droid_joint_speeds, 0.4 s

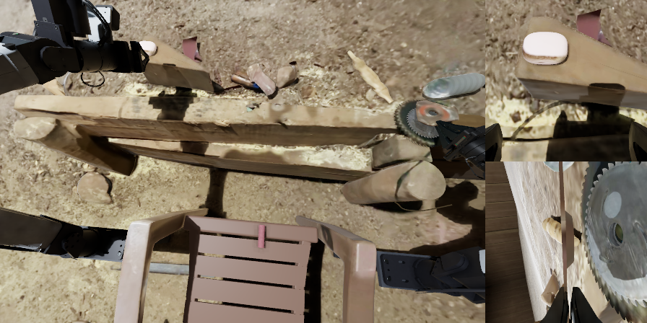R joints -32 111 33 48 -49 68, 394 -531 57, 89 33 -31, -30 -10 -95, 5. L joints -11 99 75 -18 -8 -7, 485 359 181, 75 0 -66, 0 -100 0, 87. Camera 60 1 564, 34 6 -94, 8 -100 -4

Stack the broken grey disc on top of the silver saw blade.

[-0.01, 0.22, 0.00, 0.22, 0.00, 0.00, 1.00, 0.00, 0.00, 0.00, 0.00, 0.00, 0.00, 0.11]
